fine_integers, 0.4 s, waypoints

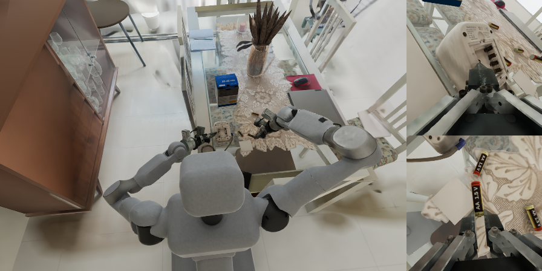R 470 -314 68, 22 29 -93, 81 -59 1, 14. L 532 -92 56, 54 -76 -37, -60 -65 47, 0. Camera -155 23 1143, 53 -3 -85, -9 -100 -3
46986,-31395,6754,-26201,-13359,-4990,1372,53187,-9178,5640,20695,-4455,10580,0

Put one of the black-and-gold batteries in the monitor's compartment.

49198,-20398,7947,-23737,-18828,-1698,653,53103,-9133,5158,20633,-4574,10461,0
